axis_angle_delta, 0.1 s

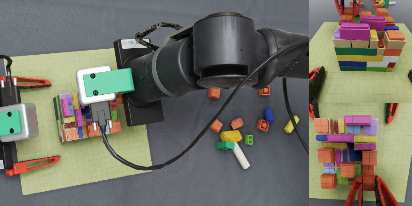R 393 -28 60, -3 22 -98, 99 13 0, 14. L 356 57 9, 10 -93 -34, -99 -11 0, 98. Camera 303 190 704, 10 -39 -91, -5 -92 39

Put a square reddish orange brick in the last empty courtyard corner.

right position: 0.0 0.0 0.0; rotation: 0.10 -0.71 0.70 0.2; gripper: 0.0
left position: -0.2 0.2 -0.6; rotation: 0.85 0.25 0.47 0.7
